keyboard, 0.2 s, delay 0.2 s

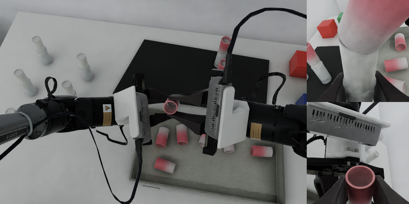R 41 476 247, -88 32 35, 5 -67 74, 24. L 41 556 285, 95 25 19, 12 27 -96, 23. Camera 681, 0 88 47, 100 0 0

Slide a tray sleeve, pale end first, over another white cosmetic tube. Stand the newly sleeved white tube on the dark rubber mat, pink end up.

R> f3 s1 k7 e3 j3 x11 L> r1 x13
